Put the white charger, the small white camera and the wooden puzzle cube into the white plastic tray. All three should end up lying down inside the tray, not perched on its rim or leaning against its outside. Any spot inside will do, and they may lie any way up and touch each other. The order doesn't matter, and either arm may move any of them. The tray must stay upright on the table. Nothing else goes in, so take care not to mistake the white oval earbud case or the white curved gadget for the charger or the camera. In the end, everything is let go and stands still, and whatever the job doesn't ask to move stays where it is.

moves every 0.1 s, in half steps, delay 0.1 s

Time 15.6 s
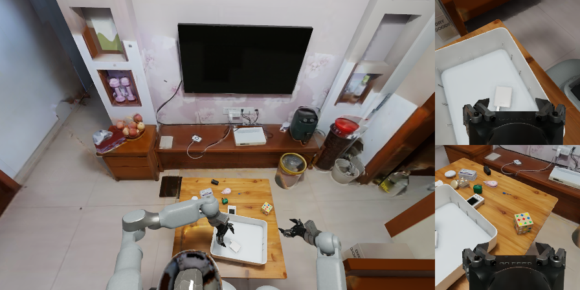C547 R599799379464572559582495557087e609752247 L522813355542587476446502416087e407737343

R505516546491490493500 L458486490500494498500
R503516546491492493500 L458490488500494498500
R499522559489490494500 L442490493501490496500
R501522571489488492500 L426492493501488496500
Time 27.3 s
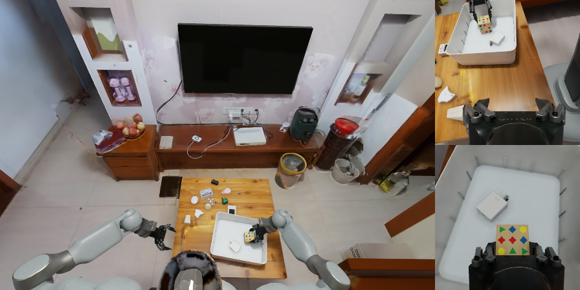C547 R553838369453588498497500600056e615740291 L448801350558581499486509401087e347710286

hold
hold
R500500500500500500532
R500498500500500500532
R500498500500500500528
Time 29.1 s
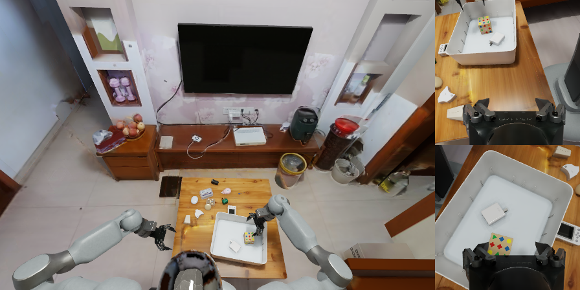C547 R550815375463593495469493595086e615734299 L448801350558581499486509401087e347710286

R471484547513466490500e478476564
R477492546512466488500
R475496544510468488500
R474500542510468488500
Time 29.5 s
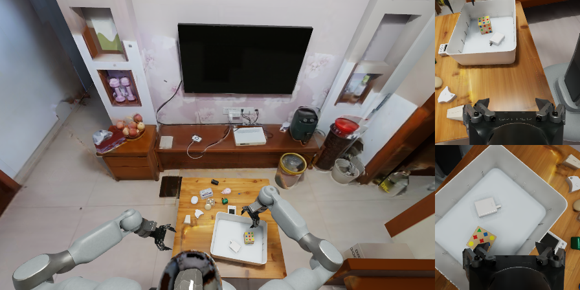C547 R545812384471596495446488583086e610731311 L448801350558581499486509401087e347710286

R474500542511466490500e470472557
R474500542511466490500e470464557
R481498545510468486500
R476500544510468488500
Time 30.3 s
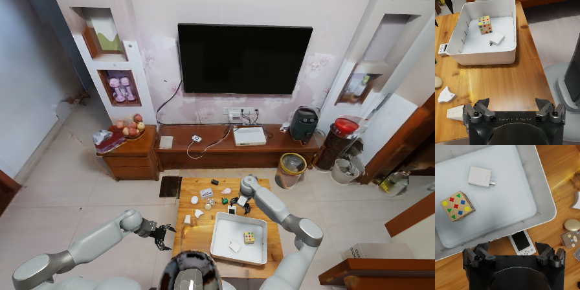C547 R535812402488599500412489546086e596725330 L448801350558581499486509401087e347710286

R478520544510468488500
R479530536508468489500
R485532531509474491500e466488528
R489530520505482493500e475484520
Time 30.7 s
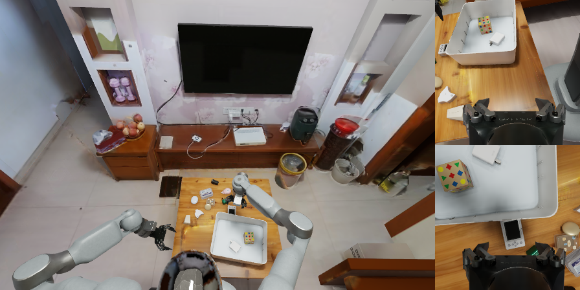C547 R531817410495600507403494524086e589723337 L448801350558581499486509401087e347710286

R498524514505486493500
R499522508503488495500
R498522502501490496500
R498520500501492496500
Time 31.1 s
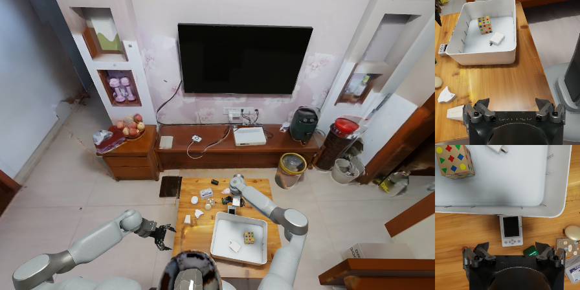C547 R530822413499600510401497513086e586721339 L448801350558581499486509401087e347710286

R496516501502492498500e493484509
R498514500502494498500e493480509
R503510506502494498500
R499510506502494498500
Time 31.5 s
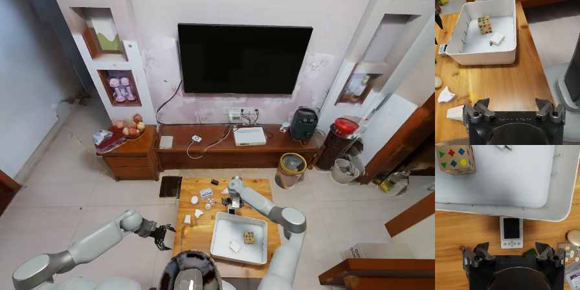C547 R530825413500599511400499508086e584720340 L448801350558581499486509401087e347710286

R500512502502494498500
R498508498e495488507
R499506496e497486507
hold
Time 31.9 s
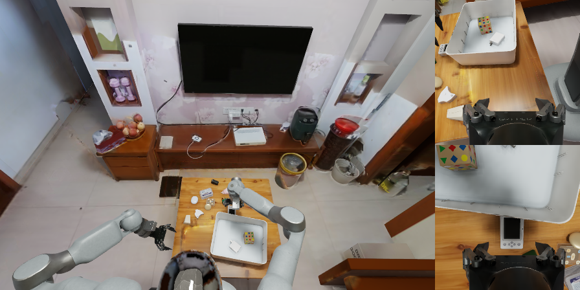C547 R530827413500599512400499506086e584719341 L448801350558581499486509401087e347710286

R496498501
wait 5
R499522504
R499542506
R505554503
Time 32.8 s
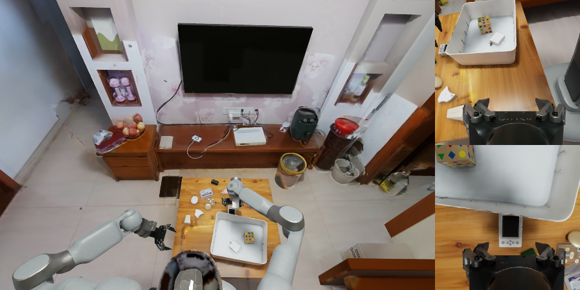C547 R529828415500599512400499505086e582719342 L448801350558581499486509401087e347710286

R507550503
R505542503e477504510
R504524499e485492510
R509516503
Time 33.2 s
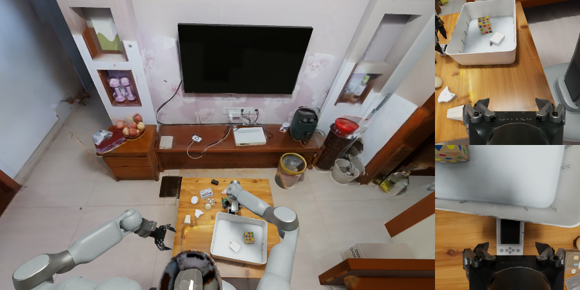C547 R529837415499599512400499505086e578723343 L448801350558581499486509401087e347710286

R505516507
R505520503
R504520499
R504514501e487492508
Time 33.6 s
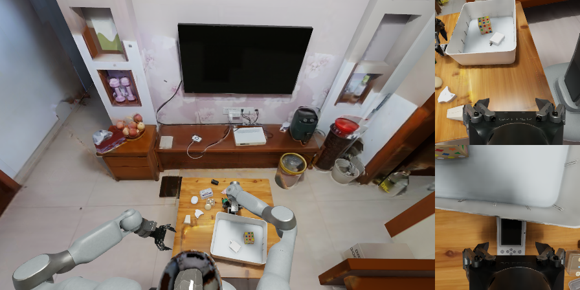C547 R529840416500599512400499505086e576723344 L448801350558581499486509401087e347710286

R504514499e487488510
R507510505
R505510503
R504512501
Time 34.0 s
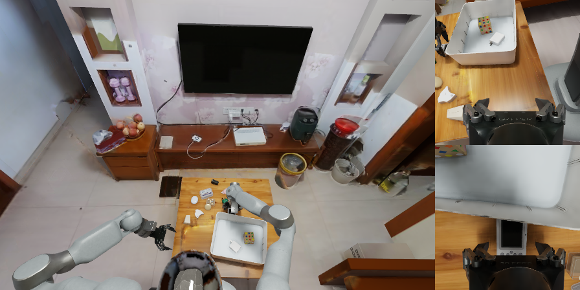C547 R529843416500599512400499505086e574722345 L448801350558581499486509401087e347710286

R504510499
R504506499
hold
hold
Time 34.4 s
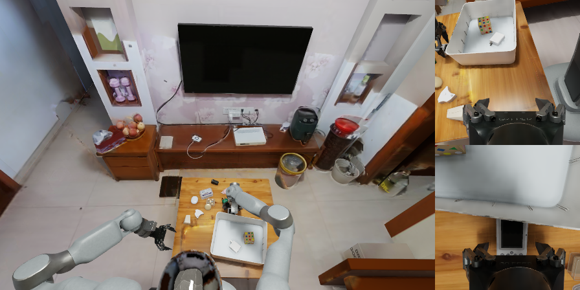C547 R529844416500599512400499505086e574722345 L448801350558581499486509401087e347710286

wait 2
R502500500500500500460
R500500500500500500460
R500500500500500500460
R500500500500500500460
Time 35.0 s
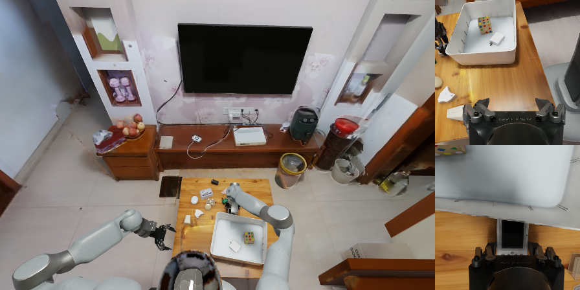C547 R529844416500599512400499505056e574723345 L448801350558581499486509401087e347710286

R500500500500500500460
R500500500500500500460
R500500500500500500460
hold
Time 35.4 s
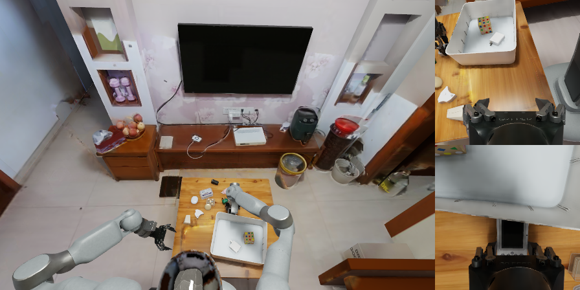C547 R529844416500599512400499505055e574722345 L448801350558581499486509401087e347710286

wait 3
R501468508
R502436516
R503402534504512501490
R504388536506520501490
R501384518508524501490
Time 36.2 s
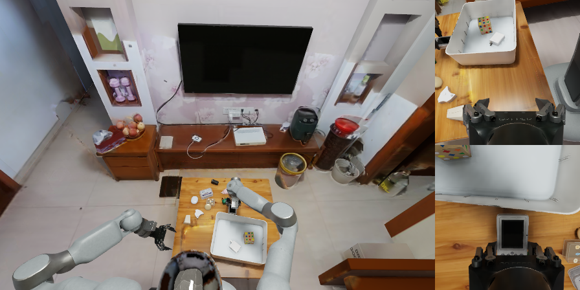C547 R530831419501599512401500511055e577716345 L448801350558581499486509401087e347710286

R498384502508526501490
R491418469505522503490
R488448447505518503490
R490468433502518502490
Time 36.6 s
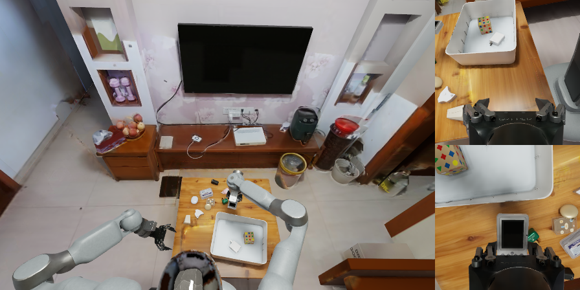C547 R530812417503599516404498529055e584707343 L448801350558581499486509401087e347710286

R487478431500518502490
R487488429500516502490
R488496425498518502490e531510479
R490498451498510502490e518506487
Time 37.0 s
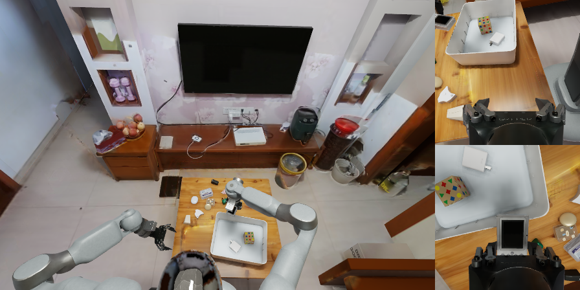C547 R529809403505599516409497542055e591706339 L448801350558581499486509401087e347710286

R491508453498510502490
R493514442498518500490
R492522424496518501490
R494516450498508500490
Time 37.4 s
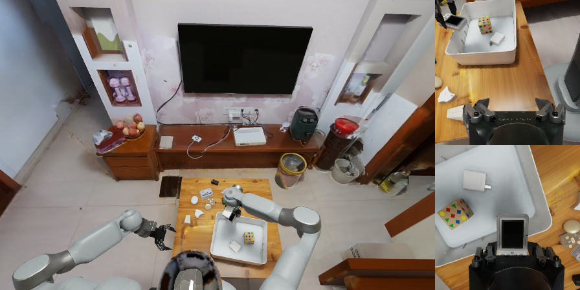C547 R527811392505599515415497552055e594708336 L448801350558581499486509401087e347710286

R498532464496508499490
R499550468496516499490
R496566460494518501490
R496570474496516501490
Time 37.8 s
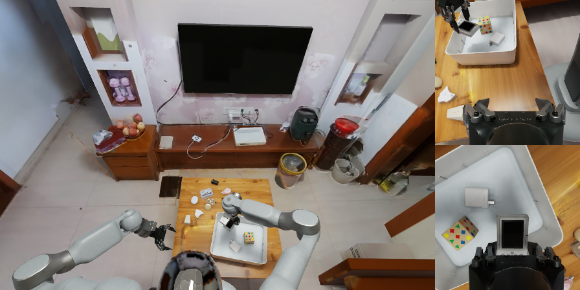C547 R526819385507599512420498560055e594712336 L448801350558581499486509401087e347710286

R500570488496514499490e479530507
R501562496498510498490e479526507
R502546498498508500490
R502538498
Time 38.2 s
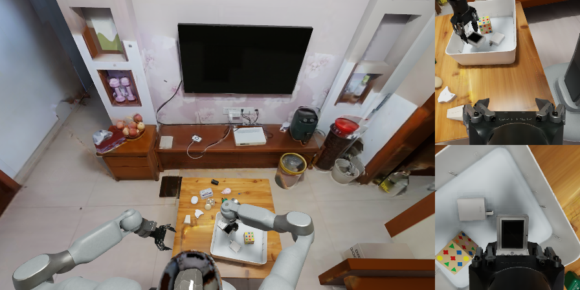C547 R526831382508599510426499567055e591719336 L448801350558581499486509401087e347710286

R500532500
R500528500
R500524500
R502520500
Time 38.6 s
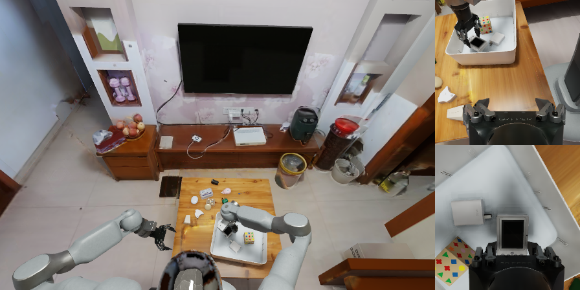C547 R526838382507599509427499568055e589722336 L448801350558581499486509401087e347710286

R500514500
R500512500
R500512500
R500512500
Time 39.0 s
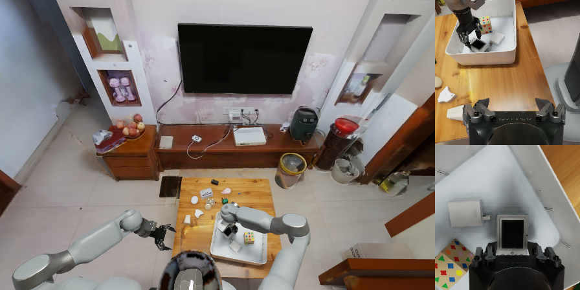C547 R526841382507599509427499568055e589724337 L448801350558581499486509401087e347710286

R500512500
R500508500
hold
hold
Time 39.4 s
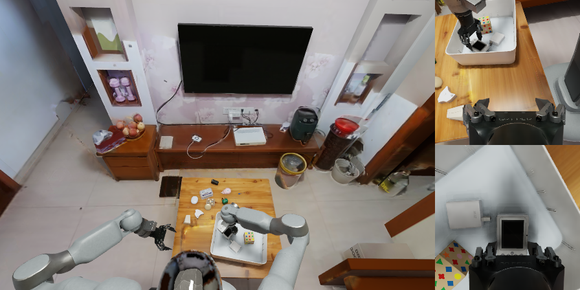C547 R526843382507599509427499568055e588725336 L448801350558581499486509401087e347710286

hold
hold
R500500502500500500533
R500500502500500500533
R500500500500500500528
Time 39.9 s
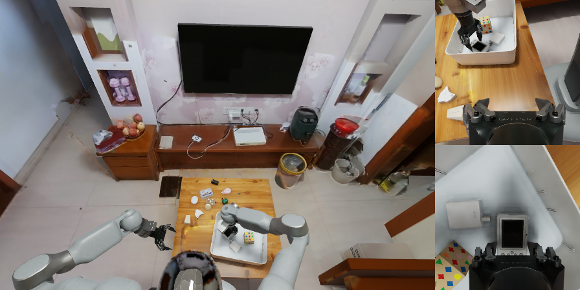C547 R526843382507599509427499568067e588725337 L448801350558581499486509401087e347710286

R500500500500500500511
hold
hold
hold
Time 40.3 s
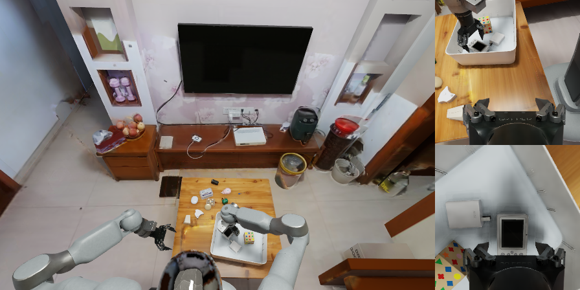C547 R526843382507599509427499568086e588724336 L448801350558581499486509401087e347710286

hold
R500470500
R502442500
R506412501502504502500
R512400496503508506500
R515394494502512510500
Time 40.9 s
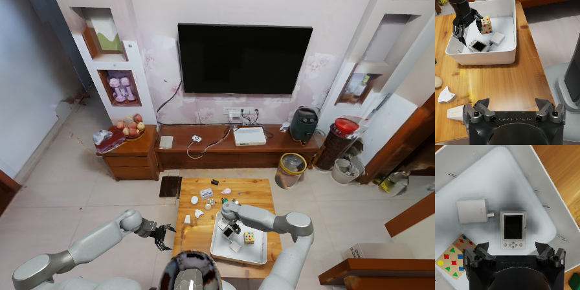C547 R527830381507599509428499569086e593718335 L448801350558581499486509401087e347710286

R521394491502516512500
R527400490504518512500
R528406486504516512500
R522426486504512510500
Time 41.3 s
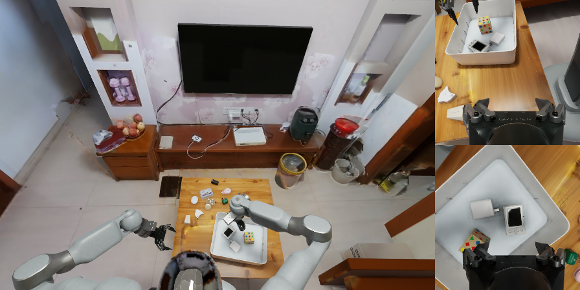C547 R532810379500600510437493577086e603710328 L448801350558581499486509401087e347710286

R519442491503508506500
R511470494
R504488499
R500498498
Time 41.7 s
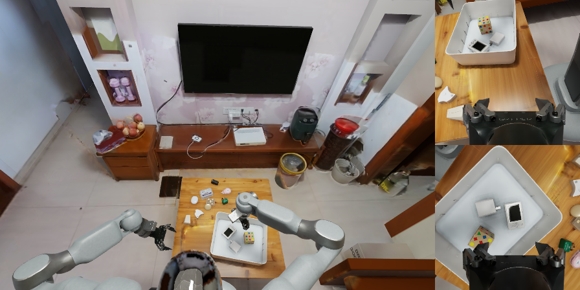C547 R534801378497599511440489580086e609706322 L448801350558581499486509401087e347710286

hold
hold
hold
hold
